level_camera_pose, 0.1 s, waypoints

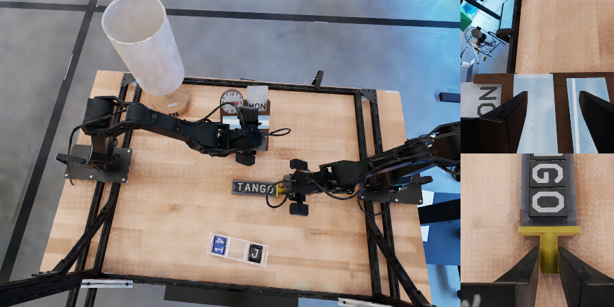R 189 889 184, -50 86 4, 8 0 100, 14. L 93 775 353, 60 60 52, -2 67 -74, 44. Camera 905, 0 94 34, 100 0 0
R547722296450586504508500600014 L523694338560560552498567426044

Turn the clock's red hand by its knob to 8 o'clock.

R547722296450587504508499600000 L522691341562555556501571430046
